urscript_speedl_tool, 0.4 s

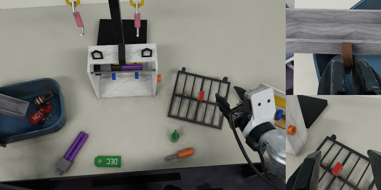R 192 526 240, -34 36 87, 93 0 36, 43. L -385 605 219, -20 50 84, 84 52 -12, 8. Camera 709, 0 91 41, 100 0 0

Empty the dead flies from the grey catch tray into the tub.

speedl(in_tool([0.000, 0.000, 0.000, 0.00, 0.00, 0.00]), a=5) # right
rq_move(116) # right
speedl(in_tool([-0.006, 0.015, 0.000, -0.30, 0.10, -0.61]), a=5) # left
rq_move(255) # left
